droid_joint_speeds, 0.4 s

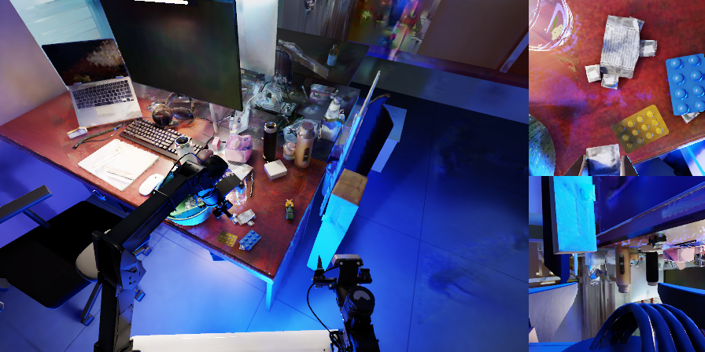R joints -3 3 0 -11 -3 1, 238 -301 88, 96 1 -27, 0 100 4, 88. L joints -30 122 120 -71 4 21, 403 49 132, 19 -20 -96, -78 -62 -2, 19. Camera -58 -69 839, 65 -3 -76, -3 -100 1

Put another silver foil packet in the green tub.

[0.00, 0.00, 0.00, 0.00, 0.00, 0.00, 0.00, 0.52, 0.52, 0.99, -0.36, -0.03, -0.26, 0.86]
